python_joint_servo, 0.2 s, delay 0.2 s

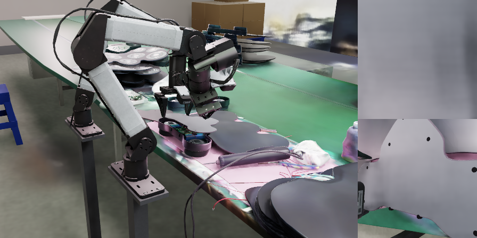R joints -14 63 51 -60 -37 3, 234 -171 177, 39 53 -75, -4 -80 -59, 98. L joints -35 107 79 -64 7 60, 262 13 81, -9 -8 -99, -99 8 8, 90. Camera -371 -1055 526, 48 80 -35, 86 -52 0
right.servo_j([-0.238, 1.091, 0.898, -1.051, -0.651, 0.054])
right.gripper.move(0.098)
left.servo_j([-0.608, 1.860, 1.383, -1.125, 0.117, 1.041])
left.gripper.move(0.090)

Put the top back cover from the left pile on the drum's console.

left.servo_j([-0.594, 1.862, 1.353, -1.154, 0.053, 1.043])
left.gripper.move(0.069)
